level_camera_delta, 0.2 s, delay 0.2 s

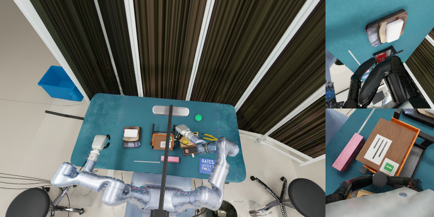R 116 1198 513, -51 82 -25, -43 0 90, 23, tips -9 94 117, -24 116 143, -25 78 85, -39 80 71, -56 81 63. L -375 1165 458, 64 71 29, 7 -43 90, 18, tips 29 95 117, 54 115 139, 40 78 77, 54 79 64, 69 81 54. Camera 1346, 1 84 54, 100 -2 0

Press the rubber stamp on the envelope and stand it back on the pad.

R619516506501500498477t500500500i500500500 L500500500500500500506t500500500i500499500
